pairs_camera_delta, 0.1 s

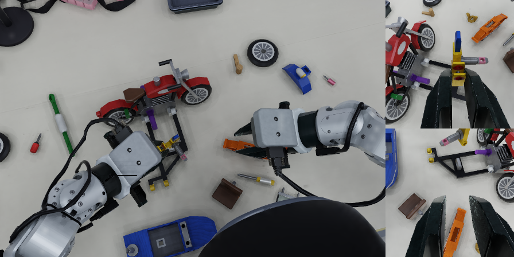R 77 21 589, -77 18 61, -8 -98 18, 23. L -50 32 588, 62 -35 70, 58 81 -10, 11. Camera 684, 0 -34 -94

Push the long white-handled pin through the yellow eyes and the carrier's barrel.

R: position x=+25 y=+20 z=+11 rotation rx=-2.0 ry=+1.6 rz=+3.8 grip=+1 | L: position x=+0 y=+0 z=+0 rotation rx=+0.1 ry=+0.0 rz=+0.0 grip=-11
